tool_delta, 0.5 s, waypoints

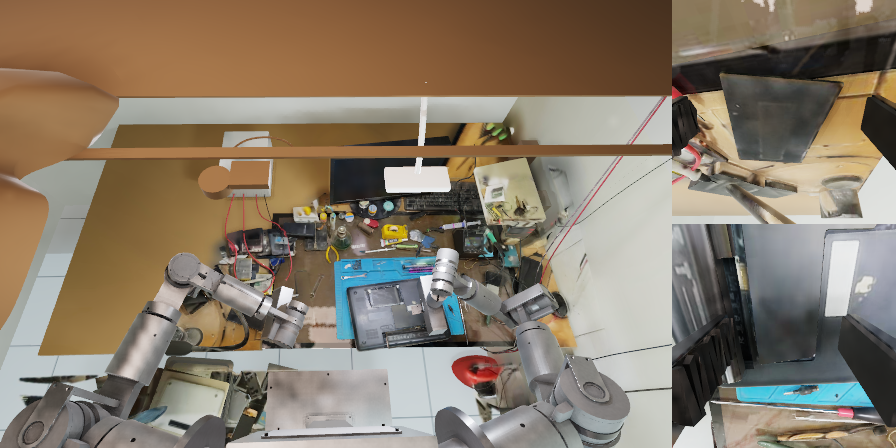R 328 1179 276, 10 99 1, -12 0 99, 55. L -223 1233 271, -46 88 9, -17 2 -99, 88. Camera 1269, 2 89 46, 100 -2 0

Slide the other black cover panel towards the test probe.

R500500500500500500501 L501499503504496512499
